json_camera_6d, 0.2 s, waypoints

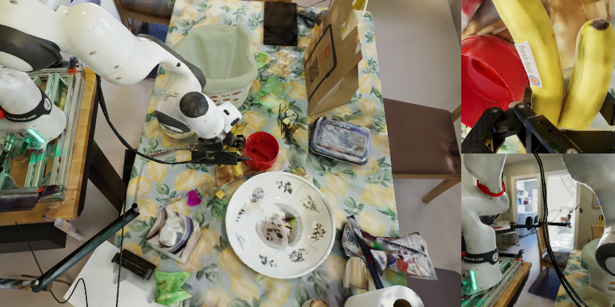R -6 -19 1137, 25 30 92, -96 -2 27, 70. Camera 1072, 1 -45 -89
{"arm": {"position": [-0.006, -0.019, 1.137], "rotation": [-0.105, 0.953, -0.284, -0.962, -0.025, 0.271], "gripper": 0.070}}

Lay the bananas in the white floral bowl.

{"arm": {"position": [0.022, -0.014, 1.082], "rotation": [-0.065, 0.954, -0.293, -0.959, 0.021, 0.281], "gripper": 0.070}}
